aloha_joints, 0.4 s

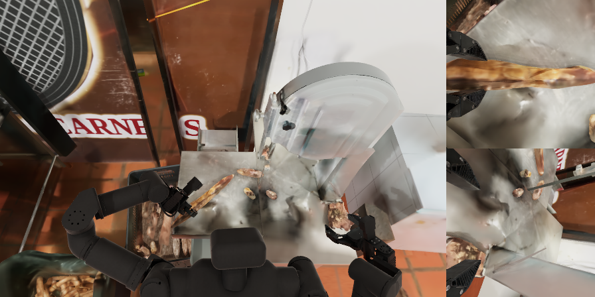R joints 33 -24 -78 -153 -17 72 79, 270 -434 674, 74 31 -60, 40 -92 2, 108. L joints 55 118 56 -129 124 57 28, 348 180 554, 20 -21 -96, -72 -70 1, 50. Camera -96 40 1735, 55 -1 -83, 1 -100 1
[0.953, 2.056, 0.973, -2.249, 2.168, 0.991, 0.484, 0.46, 0.571, -0.416, -1.355, -2.678, -0.298, 1.254, 1.384, 1.00]

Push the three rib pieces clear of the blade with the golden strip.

[0.938, 2.051, 0.990, -2.246, 2.117, 1.039, 0.421, 0.08, 0.571, -0.416, -1.355, -2.678, -0.298, 1.254, 1.384, 1.00]
